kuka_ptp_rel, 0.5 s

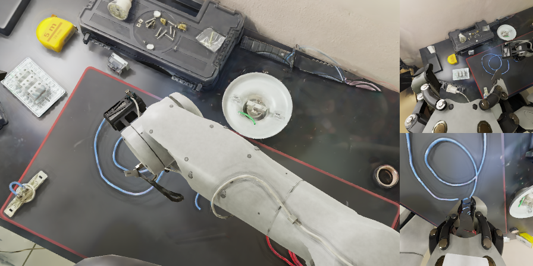R joints 0 -101 -15 -67 -2 14 72, 362 145 68, 7 7 -100, 92 -39 4, 18. L joints 101 -53 -145 -120 11 -33 -80, 355 449 288, 76 -31 -57, -38 -92 -1, 121. Camera 197 6 955, 25 12 -96, 43 -90 0

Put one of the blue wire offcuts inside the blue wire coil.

R: PTP_REL {A1 -7.84, A2 -8.54, A3 -2.05, A4 17.06, A5 -1.06, A6 0.00, A7 -4.89}
R: GRIP(0.0)
